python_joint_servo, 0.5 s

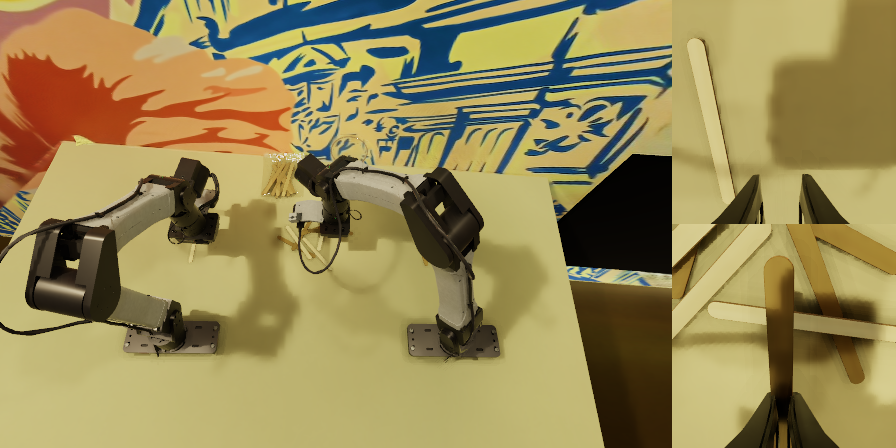R joints 47 114 80 -54 1 -42, 259 -43 46, 4 1 -100, 100 -3 4, 9. L joints -11 81 44 -48 -1 -7, 227 270 51, 9 0 -100, -7 -100 -1, 20. Camera -192 -32 925, 47 -2 -88, 1 -100 2
right.servo_j([0.813, 1.990, 1.400, -0.950, 0.023, -0.732])
right.gripper.move(0.009)
left.servo_j([-0.185, 1.412, 0.760, -0.830, -0.016, -0.114])
left.gripper.move(0.020)

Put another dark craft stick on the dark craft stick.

right.servo_j([0.735, 1.848, 1.289, -0.993, 0.038, -0.474])
right.gripper.move(0.006)
left.servo_j([-0.418, 1.509, 0.954, -0.935, -0.036, -0.348])
left.gripper.move(0.021)
